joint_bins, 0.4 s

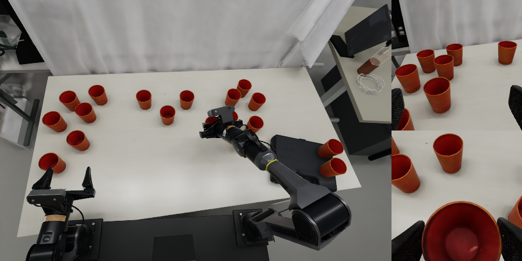R joints 18 84 -46 -8 14 11, 359 -168 171, 66 22 -72, 30 -95 -2, 67. L joints 0 -1 0 4 18 2, 180 305 201, 98 2 -21, 1 -100 -9, 100. Camera -1 2 865, 43 -13 -90, -7 -99 11

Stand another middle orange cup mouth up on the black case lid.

70 102 136 108 148 154 66 128 128 128 128 128 128 255
